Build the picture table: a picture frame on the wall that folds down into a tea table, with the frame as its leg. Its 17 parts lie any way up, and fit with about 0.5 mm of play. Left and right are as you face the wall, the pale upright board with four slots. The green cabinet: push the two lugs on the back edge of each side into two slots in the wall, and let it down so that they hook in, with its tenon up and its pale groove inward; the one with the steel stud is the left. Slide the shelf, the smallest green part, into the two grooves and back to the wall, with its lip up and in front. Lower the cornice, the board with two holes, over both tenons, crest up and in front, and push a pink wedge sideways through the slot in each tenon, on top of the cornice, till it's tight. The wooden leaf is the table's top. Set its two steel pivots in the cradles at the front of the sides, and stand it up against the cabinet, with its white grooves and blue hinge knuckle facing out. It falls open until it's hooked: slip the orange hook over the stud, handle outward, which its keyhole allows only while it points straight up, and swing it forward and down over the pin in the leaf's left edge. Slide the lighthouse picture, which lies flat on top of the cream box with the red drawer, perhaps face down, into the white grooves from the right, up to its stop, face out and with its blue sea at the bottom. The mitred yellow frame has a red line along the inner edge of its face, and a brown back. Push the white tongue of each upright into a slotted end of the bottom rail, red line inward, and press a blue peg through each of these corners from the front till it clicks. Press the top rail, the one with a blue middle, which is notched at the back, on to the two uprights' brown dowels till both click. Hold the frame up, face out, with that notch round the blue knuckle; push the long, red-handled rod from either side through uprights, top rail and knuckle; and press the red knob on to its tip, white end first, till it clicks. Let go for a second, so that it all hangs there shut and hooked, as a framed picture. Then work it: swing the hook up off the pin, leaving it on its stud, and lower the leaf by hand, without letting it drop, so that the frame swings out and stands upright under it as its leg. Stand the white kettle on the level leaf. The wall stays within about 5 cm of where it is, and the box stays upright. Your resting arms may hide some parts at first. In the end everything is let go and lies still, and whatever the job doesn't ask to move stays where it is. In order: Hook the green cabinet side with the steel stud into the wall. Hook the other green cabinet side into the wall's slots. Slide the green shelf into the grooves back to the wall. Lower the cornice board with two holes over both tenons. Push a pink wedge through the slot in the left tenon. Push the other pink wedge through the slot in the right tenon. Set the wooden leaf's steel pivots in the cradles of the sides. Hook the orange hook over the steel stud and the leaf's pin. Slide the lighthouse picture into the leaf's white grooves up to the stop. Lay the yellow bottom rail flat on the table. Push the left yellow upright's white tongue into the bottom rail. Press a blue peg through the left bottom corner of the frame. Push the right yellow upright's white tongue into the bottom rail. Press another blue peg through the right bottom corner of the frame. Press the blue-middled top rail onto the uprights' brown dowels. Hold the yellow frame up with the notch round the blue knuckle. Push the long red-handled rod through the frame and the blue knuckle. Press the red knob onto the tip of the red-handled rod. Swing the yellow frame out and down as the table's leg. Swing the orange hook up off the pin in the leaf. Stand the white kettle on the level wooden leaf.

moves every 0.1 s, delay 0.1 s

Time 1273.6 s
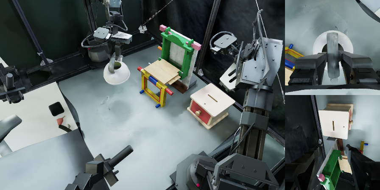C549 R574610359513589544420536452045 L469628414491596473596502473019

R510497503500504499500 L536485500498483497490
R509497503500504499500 L540484501498481497490
R510497503500504499500 L533485501498485497490
R509497503500504500500 L536484504497483497490
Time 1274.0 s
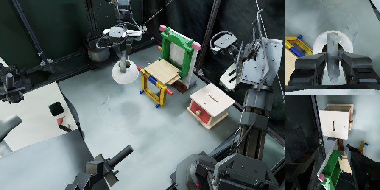C549 R574610359514589544420536452045 L481626414497596472600501493019

R509497503500504500500 L540484504497481497490
R509497503501504500500 L534485504498484497490
R509497503501504500500 L536485507498483497490
R509496503501504500500 L539483508497482497490
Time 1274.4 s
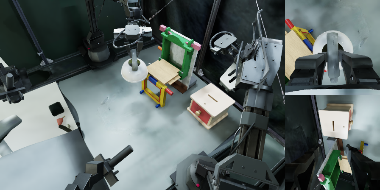C549 R574610359514589544420536452045 L491625415502596472599501512019

R509497503500504500500 L533484508497485497490
R509497503500504500500 L536484511497483496490
R510497503500504500500 L538483512497481496490
R510497503501504499500 L531484510498485496490
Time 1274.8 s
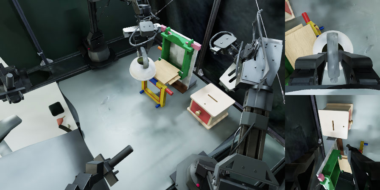C549 R574610359513589544420536452045 L502623417508596472595501531019

R510497503501504499500 L533484513498484496490
R510497504500504500500 L532484513497484497490
R510497503500504500500 L531485513497484497490
R510497503500504500500 L523485511498489496490
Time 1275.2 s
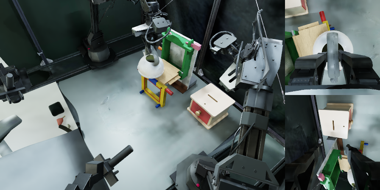C549 R574610359513589544420536452045 L512622420513595473588501548019

R510497503500504499500 L518487509498491496490
R510497503500504500500 L516486509498492496490
R510497503500504500500 L517485509497492496490
R510497503500505500500 L516485510497492496490
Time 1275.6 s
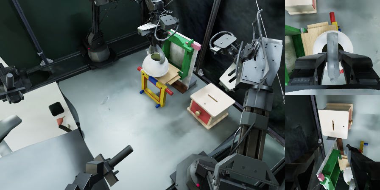C549 R574610359513589544420536452045 L516621422516595473584501555019

R510497503501505499500 L515486510498493496490
R510497504501504499500 L513485508498493496490
R510497503500504500500 L512485507498494496490
R510498503500504500500 L512485507498494496490
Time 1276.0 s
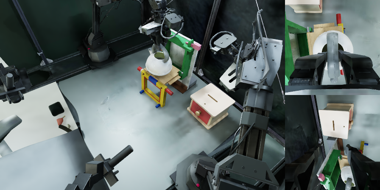C549 R574610359513589544420536452045 L520621424518595474580501560019

R510497503500504500500 L511485508498494496490
R510496503501504499500 L508486507498496497490
R510497503500504500500 L506486506498497496490
R510497503500504500500 L504487505498498496490
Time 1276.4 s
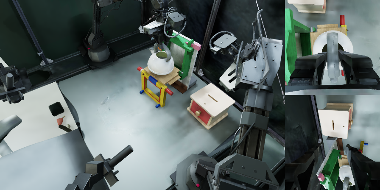C549 R574610359513589544420536452045 L522621425519595474578501563019

R510497503500504500500 L503486505498498496490
R511497503500505499500 L503487505499498497490
R510497503501505499500 L503487505499498497490
R510497504500504500500 L504487505499498497490
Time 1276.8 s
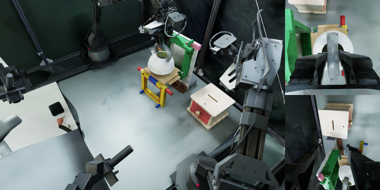C549 R574610359514589544420536452045 L522621425519595474578501563019

R509497504500504500500 L503487504498499497490
R510497503501504500500 L503487504498498496490
R510497503501504500500 L504487505498498496490
R510497503500504500500 L504487505498498496490
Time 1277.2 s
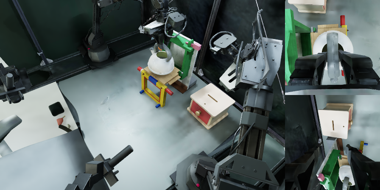C549 R574610359513589544420536452045 L522621424519595474578501563019

R510497503500505499500 L502486506499498497490
R511497503500505499500 L502487506499498497490
R510497503501504499500 L503486505498498497490
R509497503501504500500 L503486505498498496490
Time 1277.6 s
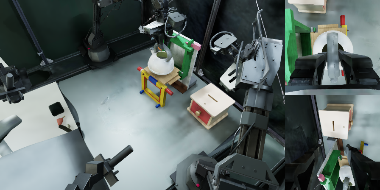C549 R574610359514589544420536452045 L522621424519595474578501563019

R509496503501504500500 L503486504498499496490
R509498503500504500500 L503486505498498496490
R509497503500504500500 L503486505499498496490
R510497503500504500500 L503487505499499497490
R510497503500504500500 L502486505498499497490
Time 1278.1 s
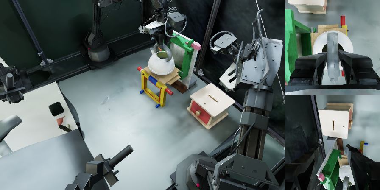C549 R574610359513589544420536452045 L522621424519595475578501563019

R510497503500504499500 L503487505498499497490
R510497503501504499500 L503487504498498496490
R510497503500504499500 L504486505498498496490
R510497503500504500500 L503487505499498496490
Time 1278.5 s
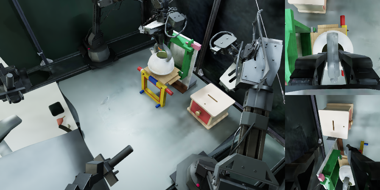C549 R574610359514589544420536452045 L522621424519595474578502563019

R510497503500504500500 L502487505499499496490
R509497503500504500500 L502488505499499497490
R510497503501504499500 L502486505498499497490
R510497503501504499500 L502487505499498497490
R511497503500504499500 L503486505499498496490
